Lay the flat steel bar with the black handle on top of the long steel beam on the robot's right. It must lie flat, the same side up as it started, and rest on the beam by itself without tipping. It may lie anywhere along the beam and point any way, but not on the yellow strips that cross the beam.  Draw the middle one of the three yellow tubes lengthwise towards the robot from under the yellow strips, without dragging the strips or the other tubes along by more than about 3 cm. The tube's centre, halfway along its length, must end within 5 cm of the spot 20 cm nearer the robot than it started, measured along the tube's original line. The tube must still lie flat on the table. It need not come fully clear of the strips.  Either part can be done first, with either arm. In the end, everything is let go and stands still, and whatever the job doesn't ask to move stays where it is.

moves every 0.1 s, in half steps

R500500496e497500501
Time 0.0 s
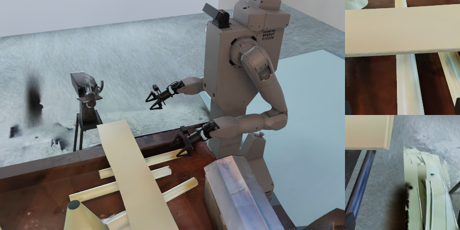C535 R460803717414540467464498593089e609787769 L502798598414537465464504593089e647788660

R502504482497500497500e492502505
R503506463493500495500e483504513
R505506446491500495500e473506520
R508512437492500493500e464508527
R517520432493498489500e458508534
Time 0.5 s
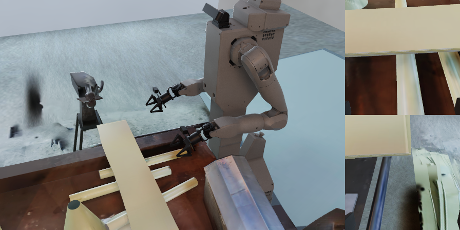C535 R462803705415540465464506593089e604788774 L502798598414537465464504593090e647788660

R526530431497498486500e453506540
R536536432500498483500e448506543
R546546434503496480500e446504544
R554554445508496477500e445502546
R562560459513496477500e445498546
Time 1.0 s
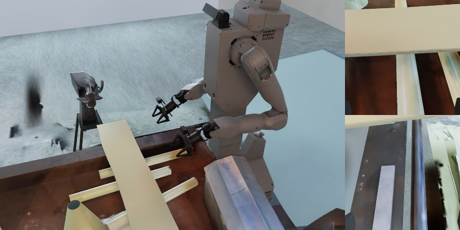C535 R474813688424554464465512593089e592789784 L502798598414537465464504593090e647788660

R566562471515496478500e447496546
R568564484518496479500e450494543
R565562498520496482500e454492538
R559556507519496483500e462492535
R549550512518496485500e468492529
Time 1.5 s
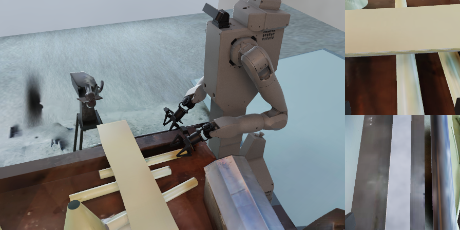C535 R491827685436571471464505593089e581787794 L502798598414537465464504593090e647788660

R536538513515496488500e475494521
R520522509510498495500e485496512
R509512505e494498504
R502506501
R502506501
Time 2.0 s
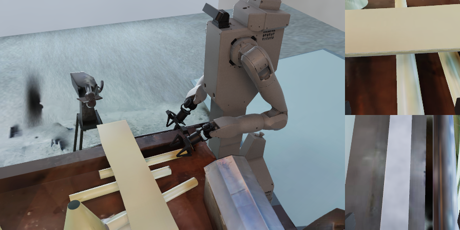C535 R495831687439575475463501593089e578786796 L502798598414537465464504593090e647788660

R502504501
R503504499
R503506499
R503504499
hold
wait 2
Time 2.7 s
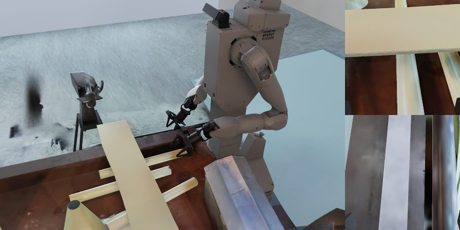C535 R495831687439575475463500593089e579786796 L502798598414537465464504593090e647788660

R503504499500502500462
R504506495498502499462
R508512490498506499476e553510460
R509518486500508500500e572512443
R517528487500508496500e555510454
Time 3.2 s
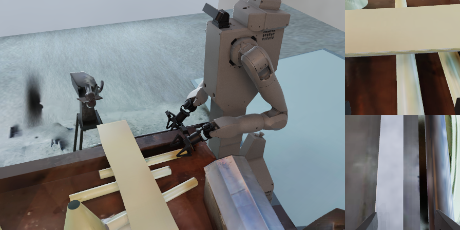C535 R494833686436574479467499594050e584788791 L502798598414537465464504593090e647788660

R524534486498502493500
R506526500
R493520508
R495512502
R497510501
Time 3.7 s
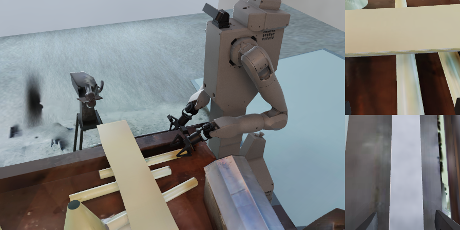C535 R497838684439576478467500594050e587788788 L502798598414537465464504593090e647788660

R499510504500500500460
R499508504500502500460
R497508508502502501464
R499508508502502501471
R499508508503500499471
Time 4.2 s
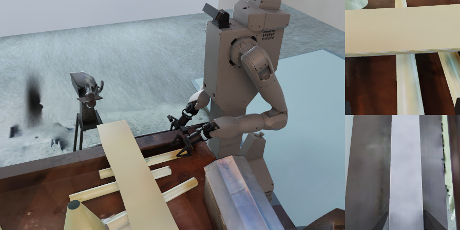C535 R497838683438575477466502594029e587788788 L502798598414537465464504593090e647788660

R500508506503500499471
R498506506
R498506506
R497506508
R497506508
R498506506
R498506506
R500506506
R498506506
R497500508
R497492509
R492472510502496501490
R489452513502492501490e522496499
R484428513501490503490e525494501
R483404505494492504490
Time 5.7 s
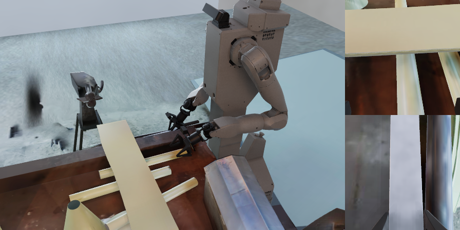C535 R496833689442579479462497592029e589787790 L502798598414537465464504593090e647788660

R484392490492488505490
R478392496492486505490
R470398506495490507490
R469402508497490509490e483500506
R480422497495494507490
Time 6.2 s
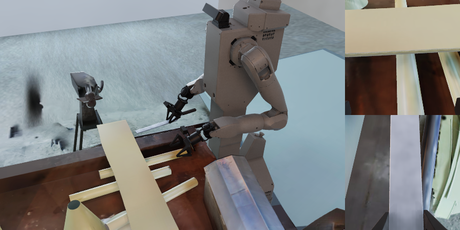C535 R492815691444578472452497588029e586786793 L502798598414537465464504593090e647788660

R491442490492496504490
R493462489492498504490e489500502
R492470493493500506490e490500505
R489472494495500507490
R490472492493502506490
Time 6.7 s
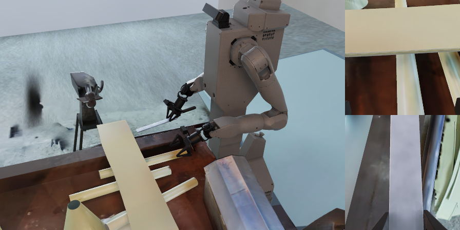C535 R493813690446579470450499586029e585786793 L502798598414537465464504593090e647788660

R490472492493502506490
R490472492493502506490
R492478493
R495488496
R498494499
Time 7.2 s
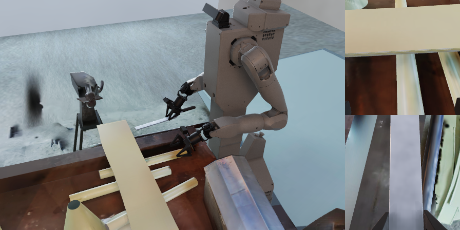C535 R492809689444576468450499587029e585787793 L502798598414537465464504593090e647788660

hold
hold
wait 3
R503500492501496498490
R504500482
R510502461500488500490
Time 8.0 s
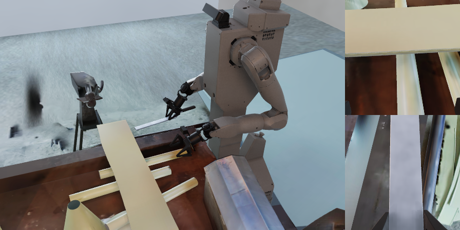C535 R492809687444576468449499586029e583787792 L502798598414537465464504593090e647788660

R513502443500484500490e457512489
R515504431501478498490
R511502425502478501490
R504500427501480503490
R504498427501478503490
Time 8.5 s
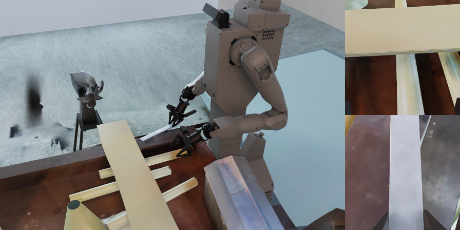C535 R498810669452577457434500575029e570790788 L502798598414537465464504593090e647788660

R503502435502480501490
R500502442501482503490
R494516464501488503490
R496530475502492501490
R499536491e463494508
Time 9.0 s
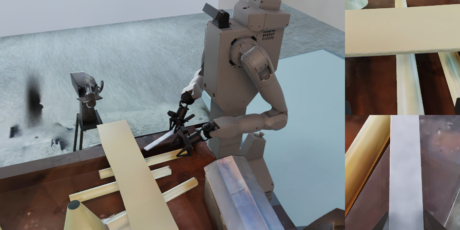C535 R500813658457576452426500567029e557791785 L502798598414537465464504593090e647788660

R498534499e465492515
R493518502
R485512505
R490510503
R497510503
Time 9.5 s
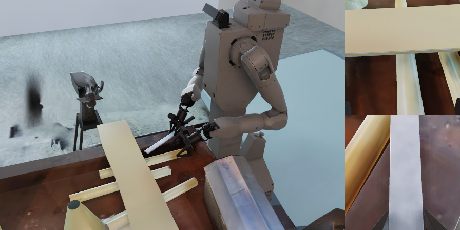C535 R499816657457576451425500566029e554790786 L502798598414537465464504593090e647788660

R499508504
R499508504
R499508504
R499508502
R499508502
R499504502
hold
R502502501500500500523
R502502501500500500523
R500502500500500500521
R504504501500500500505
R504502501
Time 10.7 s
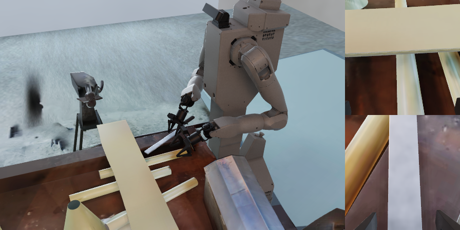C535 R499816657456576451425500567051e553790786 L502798598414537465464504593090e647788660

R504502501
hold
R497482497497500503507
R493462491493500506507
R476440508487502512500
R461424526481502517500
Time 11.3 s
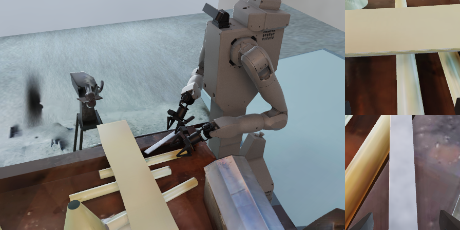C535 R497808657452570447426501567057e552788789 L502798598414537465464504593090e647788660

R446446565487504517500e458454585
R444476588493506512500e462440603
R450490590495506509500
R454494585495506509500e485440593
R475498561496502505500
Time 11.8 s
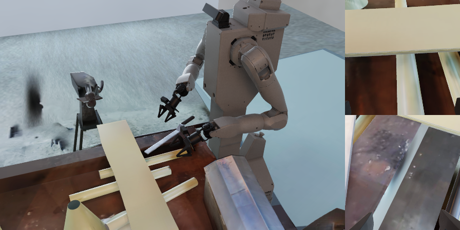C535 R483801676442560445430498571057e545777809 L502798598414537465464504593090e647788660

R491500535
R500500513
hold
R503498497
R503498497
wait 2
L500510500501500496491
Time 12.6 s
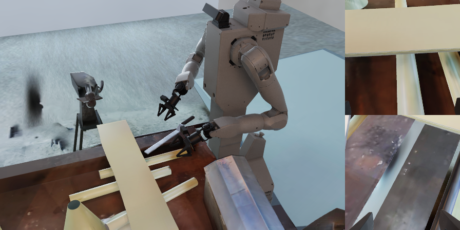C535 R483801679443560444429499571057e545773813 L502798598414537465464504593087e647788660

L499520502505498491491
L497542503511496483500
L494560504513496477500
L493572508516496474500
L492572510517496472500
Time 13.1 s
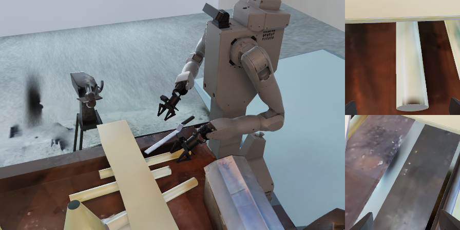C535 R483801679443560444429499571057e545773813 L502811599424556466461503592080e642790660

L490564509516496474500e464514487
L491556507515496478500e468514484
L493538506509500486500
L496524500505500491500
L498510499
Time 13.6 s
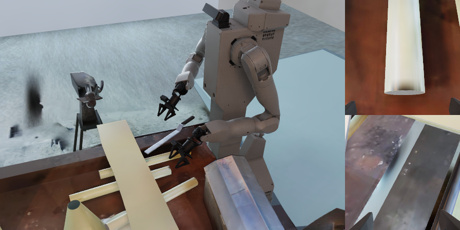C535 R483801679443560444429499571057e545774813 L500822600434569471460500592080e636792659

L499506502
hold
hold
L492506497
L487512495501500496500
L473526492502500494500
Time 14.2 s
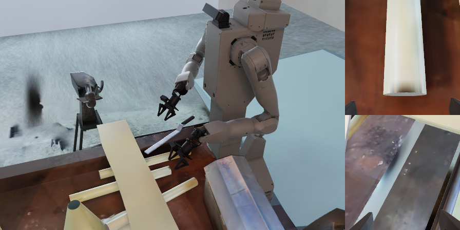C535 R483801679443560444429499571057e545774813 L499824600435571472460500592080e633793658

L462532486503498492500
L457536484505498493500
L454536485505500493500e452512463
L461532490504500495500e461510462
L467526490502502494500
